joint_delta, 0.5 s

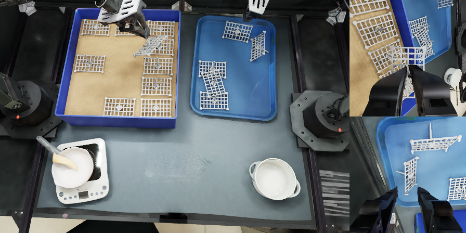R joints -57 9 13 7 60 -46, 329 -215 113, 7 18 -98, -98 18 -3, 35. L joints 34 -12 25 -26 48 -31, 166 98 213, -3 -59 -81, -26 -78 57, 1. Camera -277 -1 813, 32 1 -95, 4 -100 0

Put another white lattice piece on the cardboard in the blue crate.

R497527517517460489501 L521324651549572911499
